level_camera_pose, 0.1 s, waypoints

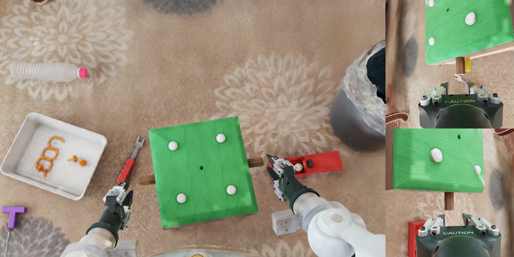R 194 1049 288, -26 69 67, -11 -72 69, 36. L -157 1044 225, 18 67 72, 11 72 -69, 36. Camera 1238, 0 94 34, 100 0 0
R549762322474569567489428569036 L461761306518567572511572431036

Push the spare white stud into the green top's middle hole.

R559762324473581552489444582037 L447747302518566573511572431037
